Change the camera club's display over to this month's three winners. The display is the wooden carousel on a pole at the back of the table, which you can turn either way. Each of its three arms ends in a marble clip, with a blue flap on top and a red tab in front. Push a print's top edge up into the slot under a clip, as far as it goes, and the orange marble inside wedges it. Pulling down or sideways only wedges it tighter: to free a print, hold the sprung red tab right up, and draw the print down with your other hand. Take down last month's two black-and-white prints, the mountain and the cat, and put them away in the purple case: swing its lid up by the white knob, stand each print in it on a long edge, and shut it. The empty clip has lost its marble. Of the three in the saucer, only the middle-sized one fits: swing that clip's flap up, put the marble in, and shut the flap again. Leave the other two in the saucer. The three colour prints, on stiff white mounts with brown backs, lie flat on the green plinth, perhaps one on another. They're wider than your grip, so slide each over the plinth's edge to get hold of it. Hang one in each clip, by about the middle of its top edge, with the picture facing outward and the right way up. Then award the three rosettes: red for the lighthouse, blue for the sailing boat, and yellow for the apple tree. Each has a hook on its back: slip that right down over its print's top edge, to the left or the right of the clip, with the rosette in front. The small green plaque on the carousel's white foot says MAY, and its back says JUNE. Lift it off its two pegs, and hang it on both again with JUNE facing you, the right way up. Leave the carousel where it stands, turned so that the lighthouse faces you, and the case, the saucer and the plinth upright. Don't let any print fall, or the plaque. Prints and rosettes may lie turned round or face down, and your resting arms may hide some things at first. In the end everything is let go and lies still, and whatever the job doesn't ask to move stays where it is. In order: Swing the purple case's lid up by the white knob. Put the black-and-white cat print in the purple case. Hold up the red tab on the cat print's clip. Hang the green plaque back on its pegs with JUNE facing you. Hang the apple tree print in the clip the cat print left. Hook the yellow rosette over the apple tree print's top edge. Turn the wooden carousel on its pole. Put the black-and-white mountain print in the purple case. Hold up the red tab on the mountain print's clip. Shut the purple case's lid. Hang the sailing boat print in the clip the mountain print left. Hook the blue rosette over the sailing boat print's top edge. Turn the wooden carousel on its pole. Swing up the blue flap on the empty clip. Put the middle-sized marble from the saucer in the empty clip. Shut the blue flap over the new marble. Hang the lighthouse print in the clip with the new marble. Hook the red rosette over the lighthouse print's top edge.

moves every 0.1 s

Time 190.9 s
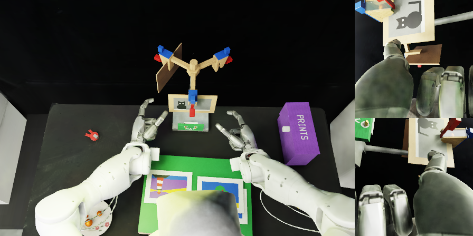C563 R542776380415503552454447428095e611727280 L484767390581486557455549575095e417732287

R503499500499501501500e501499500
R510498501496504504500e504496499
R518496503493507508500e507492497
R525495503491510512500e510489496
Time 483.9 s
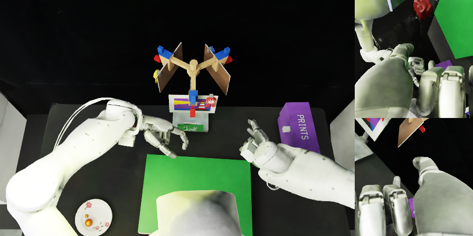C563 R561750363457518588489402515043e617672275 L500745340550543425553553566047e413694295

hold
hold
hold
hold
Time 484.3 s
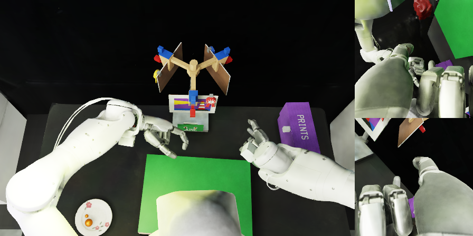C563 R561750363457518588489402515043e617672275 L500745340550543425553553566048e413694295

hold
hold
hold
hold
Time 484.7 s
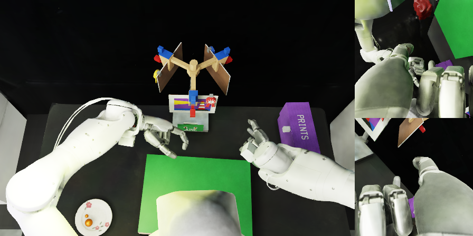C563 R561750363457518588489402515043e617672275 L500745340550543425553553566048e413694295

done
